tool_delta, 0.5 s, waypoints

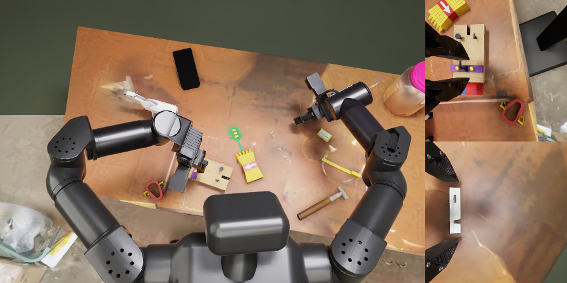R 389 1295 554, -12 97 23, 88 0 47, 103. L -55 1194 312, 1 100 0, -94 1 34, 34. Camera 1315, 1 95 32, 100 -1 0

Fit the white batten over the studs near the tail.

R497498517500500500499 L500500500500500500502
